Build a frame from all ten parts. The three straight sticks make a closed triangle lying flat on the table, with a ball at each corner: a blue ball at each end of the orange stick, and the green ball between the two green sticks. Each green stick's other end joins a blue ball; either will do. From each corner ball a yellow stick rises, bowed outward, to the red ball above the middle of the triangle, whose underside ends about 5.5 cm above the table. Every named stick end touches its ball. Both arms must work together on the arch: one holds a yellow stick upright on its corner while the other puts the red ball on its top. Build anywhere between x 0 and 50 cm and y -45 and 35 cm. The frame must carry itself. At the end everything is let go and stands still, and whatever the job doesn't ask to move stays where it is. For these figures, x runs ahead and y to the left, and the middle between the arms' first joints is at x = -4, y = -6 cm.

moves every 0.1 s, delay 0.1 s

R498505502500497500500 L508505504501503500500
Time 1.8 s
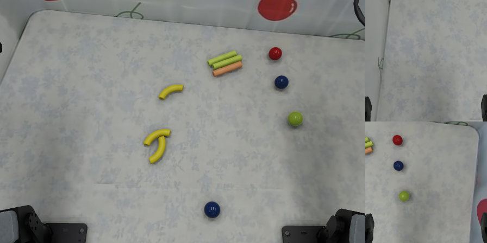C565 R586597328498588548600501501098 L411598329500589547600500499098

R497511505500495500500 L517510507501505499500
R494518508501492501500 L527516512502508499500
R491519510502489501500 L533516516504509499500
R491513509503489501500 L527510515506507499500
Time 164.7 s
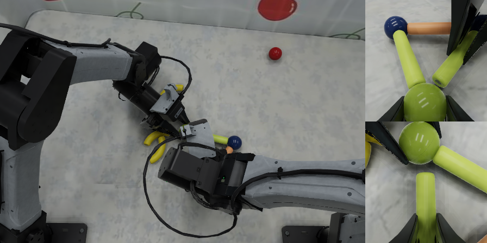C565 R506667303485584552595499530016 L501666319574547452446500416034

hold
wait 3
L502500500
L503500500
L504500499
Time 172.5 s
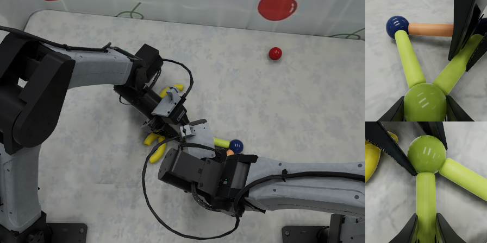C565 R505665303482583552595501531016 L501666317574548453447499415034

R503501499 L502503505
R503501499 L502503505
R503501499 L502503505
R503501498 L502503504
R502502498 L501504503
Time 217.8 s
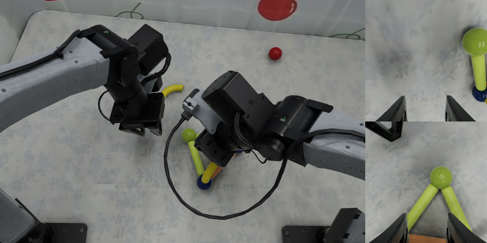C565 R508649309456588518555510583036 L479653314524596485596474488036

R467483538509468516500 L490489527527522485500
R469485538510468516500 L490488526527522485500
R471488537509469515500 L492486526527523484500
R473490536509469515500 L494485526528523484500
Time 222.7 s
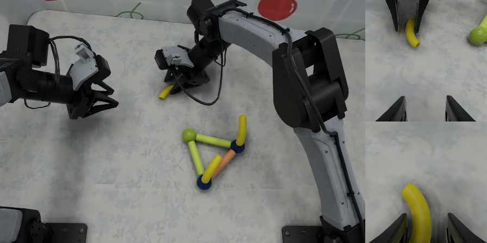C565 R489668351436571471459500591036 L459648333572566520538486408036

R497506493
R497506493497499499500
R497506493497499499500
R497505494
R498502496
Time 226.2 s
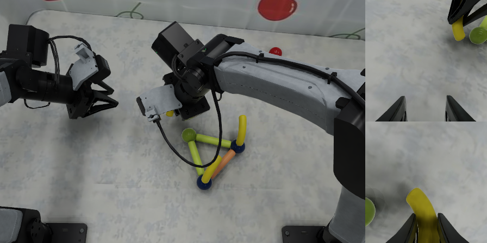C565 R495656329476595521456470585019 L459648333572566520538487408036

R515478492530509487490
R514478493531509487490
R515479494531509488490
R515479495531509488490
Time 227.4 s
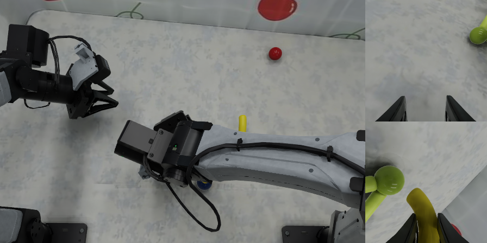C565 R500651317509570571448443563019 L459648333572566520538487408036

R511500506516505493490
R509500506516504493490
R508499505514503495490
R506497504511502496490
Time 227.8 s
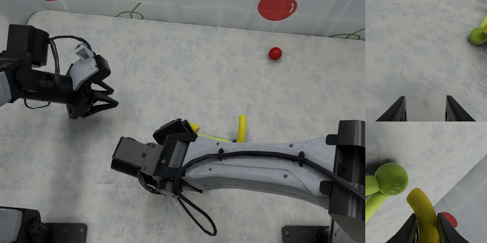C565 R501653317515564576446441560019 L459648333572566520538487408036

R505495504509502498490
R505493504508502499490
R504494504508501499490
R504494503507501498490
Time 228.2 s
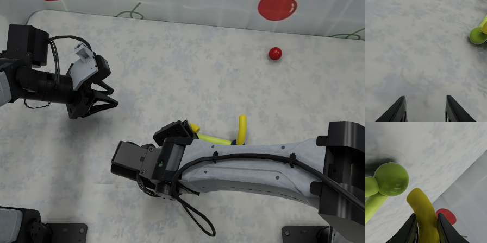C565 R502653318517560578446439559019 L459648333572566520538487408036

R504495503506501498490
R502496502504501499490
R502498501
hold
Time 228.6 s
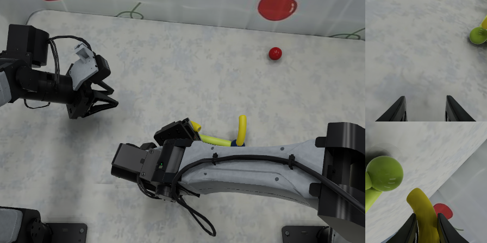C565 R502652318518557580446437556019 L459648333572566520538487408036

hold
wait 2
R501504499
R502507498
R502506498
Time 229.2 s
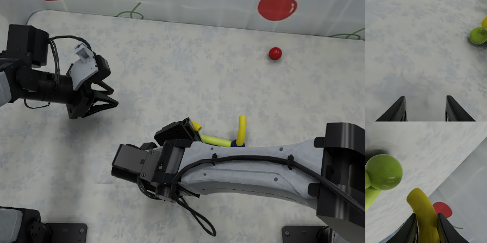C565 R503652318519556581446437556019 L459648333572566520538487408036

R500505499
R498503500
R497503500
R497502500
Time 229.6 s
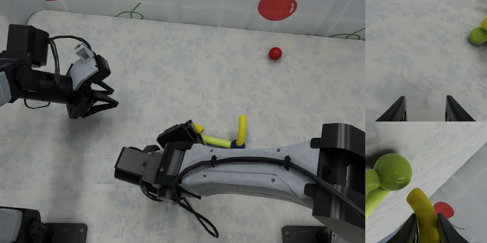C565 R504654318520556581445439556019 L459648333572566520538487408036

R496501500
R496500500
R497500500
R497500501
R497500501
R498500500
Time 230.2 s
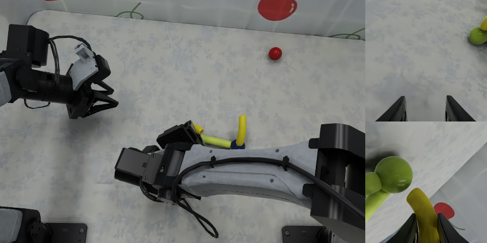C565 R503654318519556581445438556019 L459648333572566520538487408036

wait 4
R500501499
R500502499
R501503499
R501504499
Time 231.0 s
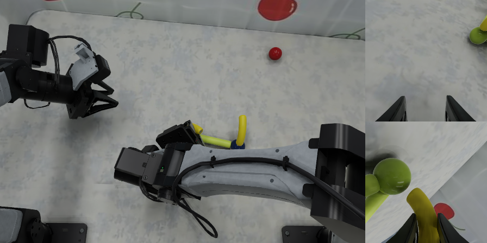C565 R503654318519556581446437556019 L459648333572566520538487408036

R501504499
R500504499
R500504499
R500504499
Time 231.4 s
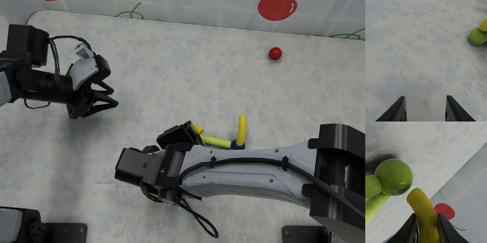C565 R503655318519556581446437556019 L459648333572566520538487408036

R501504499
R501503499
R501503498
R501503498
R500503499
R500503499
R500503499
R501502499
R501502499
R501502499
R501502499
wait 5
R500503499
R500504499
R500505499
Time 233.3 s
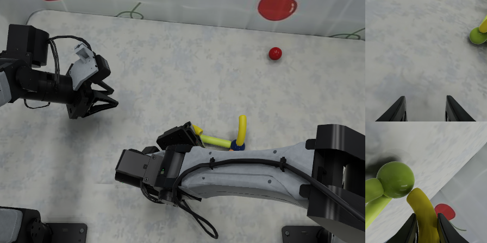C565 R503656318519556581446437556019 L459648333572566520538487408036

R501505499
hold
hold
hold
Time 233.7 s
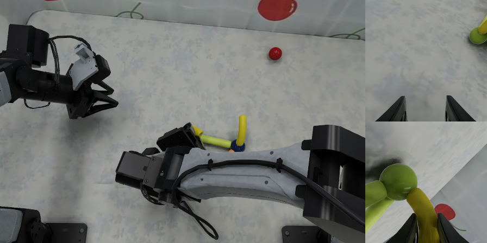C565 R503656317519555581445437555019 L459648333572566520538487408036

hold
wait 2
R500501500499500501518 L504501498501503499500
R500500500500500501518 L508501497502505498500
R500499501500500501514 L513501494503508497500
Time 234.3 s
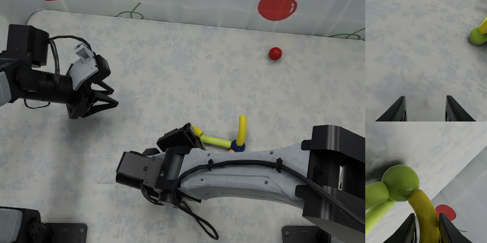C565 R504658317519557580445438556029 L459648333572566520538487408036

R497493503 L518502493505511496500
R495486495503500502500 L523503490505515494500
R493480487503500502500 L526505488506517493500
R492470480501502503500 L527508486505519493500
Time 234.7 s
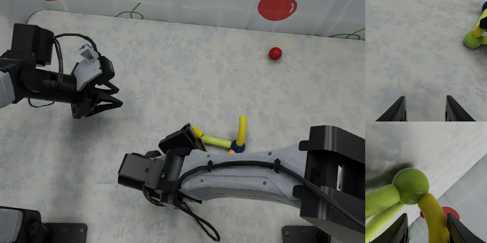C565 R504659316519558579445439557036 L463647333575563518530491405036

R491460477500504506500 L528508485506520493500
R498455487496509511500 L528508485506520493500
R508453496493512514500 L529506485506520492500
R518454508491514516500 L529505486507520492500
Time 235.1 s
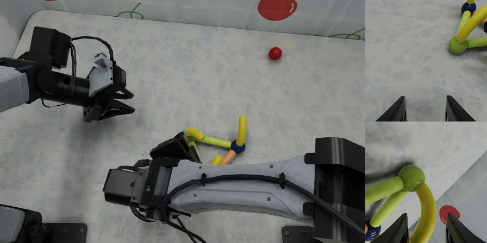C565 R501652308519563575451440563036 L472649329581558506511496401036

R522452516490516519500 L529504487507520492500
R525458525490516520507 L528502489508520491500
R526464528490514520507 L528501489508520491500
R517472519493509515500 L520501491505515493500
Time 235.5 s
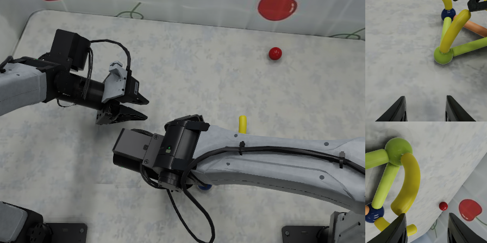C565 R509643315520575562474443578042 L479650326584553495492503400036

R516476520494507514505 L519502491504514493500
R517479523494506514505 L519502490504513494500
R517479525495505514500 L518504489503513494500
R521478531496506516505 L518504488503513494500
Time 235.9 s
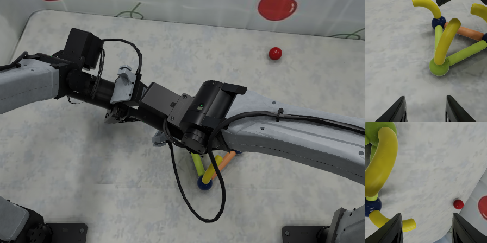C565 R517642322519584551489450586046 L485649324586550488481509402036

R520481531497505516505 L516504490502512494500
R520484532497505515500 L516504490502512495500
R521487534497505515500 L515504490501511495500
R520488534497505515500 L513504490500510496500
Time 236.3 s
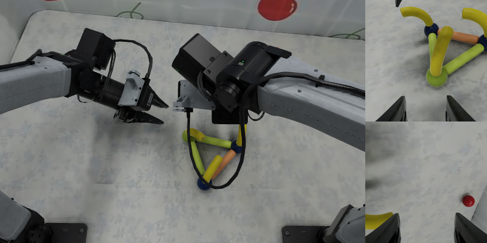C565 R526642331514590542504457590050 L489649323586548483472516405036

R519487536497504515500 L511505489499509496500
R519488538498504515500 L510505489499509497500
R517489540499504515500 L510506488498508497500
R517493541499504514500 L509505489498508497500
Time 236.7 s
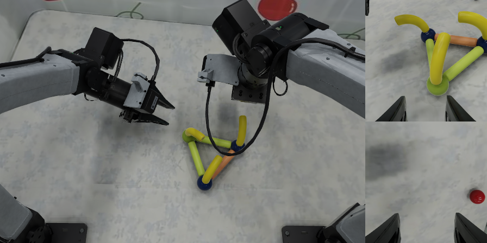C565 R535643339508594534517465592050 L491649323586547479467519408036

R517496541498504514500 L507505490497506498500
R517496542499504513500 L504505491496505499500
R517495542499504513500 L503505492496504499500
R518497541499504513500 L502506491495503499500
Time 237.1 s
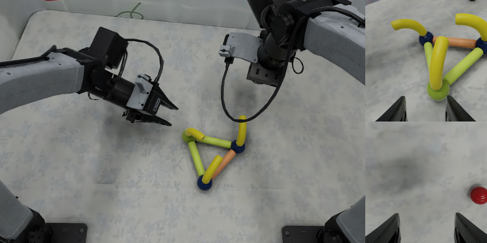C565 R544647351499597525531477592050 L493649322586546477464522409036

R519498540499504513500 L502506491495503499500
R521500538498504512500 L502506491495503499500
R521502536497504512500 L502506492496502500500
R519502533497504512500 L501503495497502500500
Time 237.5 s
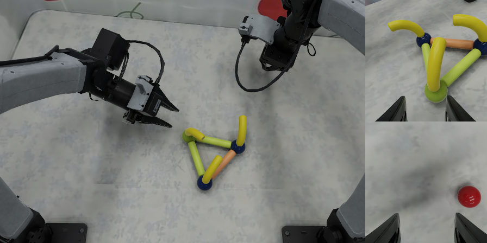C565 R552652363489597520541486590050 L493651321585545474462519409036

R516501528497503511500 L500501497
R512499522498502509500 L500501499
R509497518499502507500
R507495515500501506500
